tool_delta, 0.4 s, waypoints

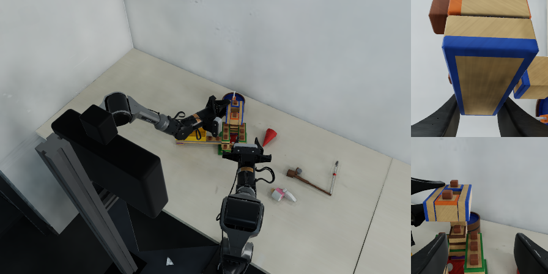R 139 950 713, 10 7 99, 99 3 -10, 57. L 75 964 892, 81 3 58, -2 100 -2, 31. Camera 1176, -1 79 61, 100 1 0

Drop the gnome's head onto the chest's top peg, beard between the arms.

R482509520494497501501 L498496504505498499469
